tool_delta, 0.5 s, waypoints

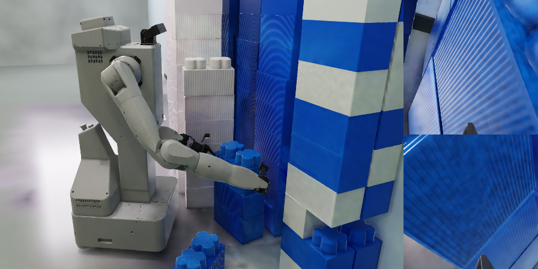R 274 862 1615, 2 47 88, 93 31 -19, 0. L 71 840 1933, 87 49 6, 29 -40 -87, 0. Camera 1268, 0 34 94, 100 0 0

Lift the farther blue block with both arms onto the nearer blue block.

R394476407477500513500 L457495468481506505500
